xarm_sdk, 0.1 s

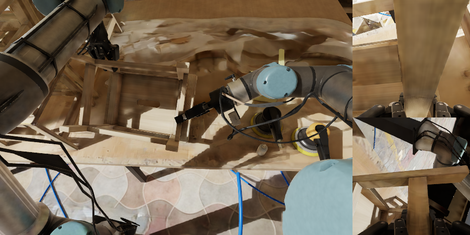R 398 120 210, -43 85 -30, -56 0 83, 35. L 574 437 227, -25 -11 -96, 9 99 -14, 38. Camera 77 -3 761, 50 21 -84, 22 -97 -11
right.set_servo_cartesian([398.3, 120.3, 209.6, 109.9, 28.5, -143.2])
right.set_gripper_position(340)
left.set_servo_cartesian([574.5, 436.5, 226.9, -171.9, -13.4, 172.6])
left.set_gripper_position(372)

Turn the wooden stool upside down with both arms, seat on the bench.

right.set_servo_cartesian([402.9, 125.4, 210.7, 105.1, 22.2, -145.3])
right.set_gripper_position(0)
left.set_servo_cartesian([581.4, 439.8, 205.2, -170.7, -20.5, 171.8])
left.set_gripper_position(0)
